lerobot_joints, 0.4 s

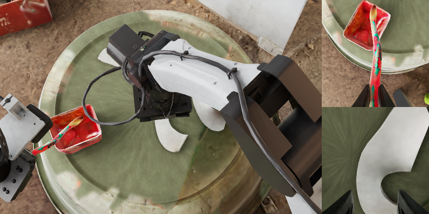R joints 40 120 81 -51 1 38, 289 -8 216, 0 -1 -100, 4 -100 2, 45. L joints 4 52 46 -66 15 43, 184 219 353, 32 -24 -92, -65 -76 -3, 10. Camera 1 -9 1043, 34 1 -94, -7 -100 -4
{"right_j1.pos": 40.3, "right_j2.pos": 119.7, "right_j3.pos": 80.6, "right_j4.pos": -51.3, "right_j5.pos": 0.5, "right_j6.pos": 38.3, "right_grip.pos": 46, "left_j1.pos": 4.2, "left_j2.pos": 51.9, "left_j3.pos": 45.7, "left_j4.pos": -65.5, "left_j5.pos": 15.2, "left_j6.pos": 42.8, "left_grip.pos": 10}

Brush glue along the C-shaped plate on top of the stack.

{"right_j1.pos": 32.9, "right_j2.pos": 115.8, "right_j3.pos": 87.6, "right_j4.pos": -57.9, "right_j5.pos": 0.6, "right_j6.pos": 1.6, "right_grip.pos": 47, "left_j1.pos": -2.7, "left_j2.pos": 70.8, "left_j3.pos": 54.4, "left_j4.pos": -62.2, "left_j5.pos": 25.6, "left_j6.pos": 70.9, "left_grip.pos": 7}
